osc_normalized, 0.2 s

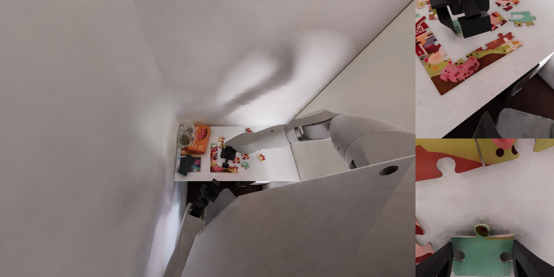R 339 -297 16, -1 -1 -100, 82 58 -2, 50. L 238 -92 136, 20 -75 -63, -97 -25 -1, 0. Base. Head -38 65. Camera 183 7 983, 34 -27 -90, -62 -79 0

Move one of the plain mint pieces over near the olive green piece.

[-0.006, 0.003, -0.012, -0.001, 0.003, -0.006, 0.01, 0.000, 0.000, 0.000, 0.000, 0.000, 0.000, 1.00, 0.000, 0.000, 0.000, 0.000, 0.000]
